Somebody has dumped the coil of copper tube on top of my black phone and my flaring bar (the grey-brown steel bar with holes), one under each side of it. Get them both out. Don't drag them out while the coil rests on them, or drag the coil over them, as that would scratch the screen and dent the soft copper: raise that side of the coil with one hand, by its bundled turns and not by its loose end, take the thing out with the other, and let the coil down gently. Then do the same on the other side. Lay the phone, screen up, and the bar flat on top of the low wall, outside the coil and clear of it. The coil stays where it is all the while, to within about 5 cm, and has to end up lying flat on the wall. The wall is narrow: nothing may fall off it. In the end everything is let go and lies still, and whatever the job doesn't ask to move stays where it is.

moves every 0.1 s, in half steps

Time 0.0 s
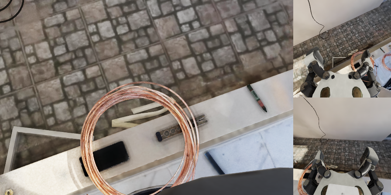C576 R583641356458523588591501542121e621682247 L415644329510559580599498489120e397650216

R485520491498494498500 L506518489496498499500
R473540483497488493500 L512536480494496499500
R454570472496480489500 L521562463490494498495
R441590465494476487500 L526578454488492498495e483492446
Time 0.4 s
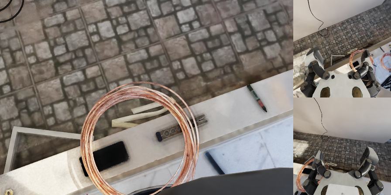C576 R576649352451527583586497551121e621685243 L418652324508562578600496493118e395651211

R428608457492472486500 L532592447484490497492e482486442
R425614454493470484500 L531602440482490499495
R425618454491468484494 L535606439482492499493
R423618452491468484494 L535604439482490497495
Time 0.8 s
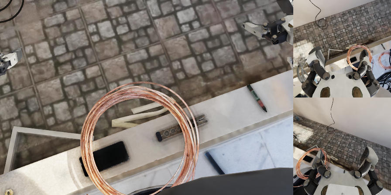C576 R563668344439535571574491567120e621688236 L424669315504569572600494501111e393650201

R425618454491470484494 L535602439482490497493
R425618452491468484500 L537602439482490497495
R425616452491468484500 L537604439480490497493
R425616452491470484500 L537604438482492497495
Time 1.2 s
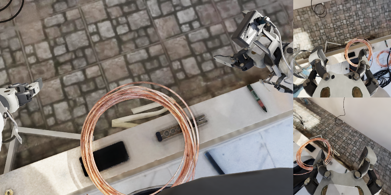C576 R548691335430546555555487582114e620690233 L430688303500578563599492510103e393652196

R423616452491468484495 L537602439482492497492
R423614452491468484495 L537604438481490495494
R425610454493470484495 L539602438483490495493
R423610454493468484500 L539602438483490495495
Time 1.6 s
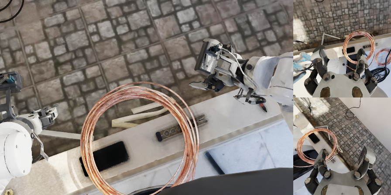C576 R531717324426559533531486594109e614693236 L437711290497585553598491520093e395657193

R423612452493468484500e476500532 L541604438483490495493
R425610454493468484500e475494540 L539602438483490495495
R429612453493468483495 L539602438481490495493
R425610454493470483495 L537602438480490497495e538560478
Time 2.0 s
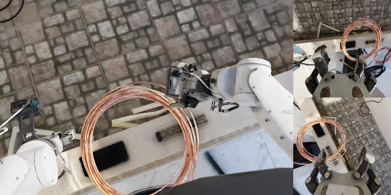C576 R516739315428568514508488599106e607693242 L444730279495591542596492528085e400666191

R423608450493470484495e447496548 L537604439483490495493e545566473
R426606446492470486500e448488552 L537606438483490493495
R439608445495474485500 L530608444484490497494
R438606436496478487500 L532610447486490498500
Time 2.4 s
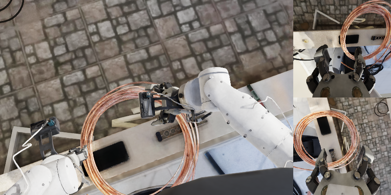C576 R503758306433574499490492599103e597693249 L450748270495594534593492535079e407676187

R443602421495486491500 L528612456489494496500e563558466
R450598412497492495500e460508497 L523614461490496496500e569556463
R463588412496494497500e475510490 L515604470494494499500
R476578419499496496500 L510592479
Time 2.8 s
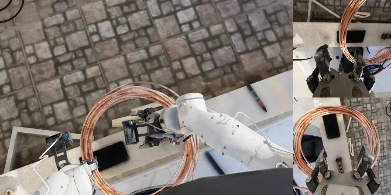C576 R493779289436577493482494598103e588695248 L455772263495596529592493538077e420686181

R479552444 L506566487
R486538451 L504548489
R494518479 L503522496e524512490
R498508489 L503508496e516508491
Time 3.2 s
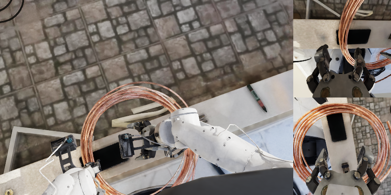C576 R490785282437577493482494598103e585697245 L455780262495596528592494538077e425689180

hold
hold
hold
L499522504
L496544510498502498500
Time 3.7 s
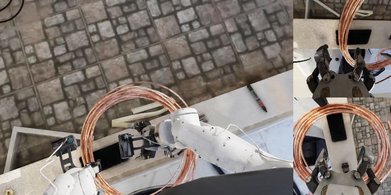C576 R490785282437577493482494598103e585697245 L456783262496596528592493538077e427691180

L493564515
L492572521
L495562517
L498546514
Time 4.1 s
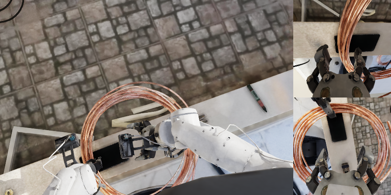C576 R490785282437577493482494598103e585697245 L455794265497596528592492538077e432694185

L498530510
L501520506
L501510504500500500460
Re503496509 L502504502500502500460
